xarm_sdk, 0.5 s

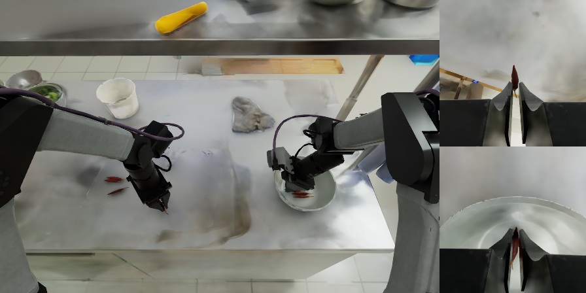R 363 -207 23, -5 57 -82, 100 0 -6, 8. L 268 152 64, 1 0 -100, 63 -78 1, 8. Camera 23 -28 700, 58 4 -82, 7 -100 -1
right.set_servo_cartesian([363.1, -206.8, 23.4, -176.0, -34.4, 88.0])
right.set_gripper_position(74)
left.set_servo_cartesian([267.9, 151.8, 64.3, 179.5, -0.3, 38.7])
left.set_gripper_position(75)

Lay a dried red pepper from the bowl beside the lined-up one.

right.set_servo_cartesian([369.5, -205.4, 27.2, -177.5, -34.8, 88.8])
right.set_gripper_position(60)
left.set_servo_cartesian([246.8, 89.0, 35.4, 179.3, -0.9, 3.9])
left.set_gripper_position(57)
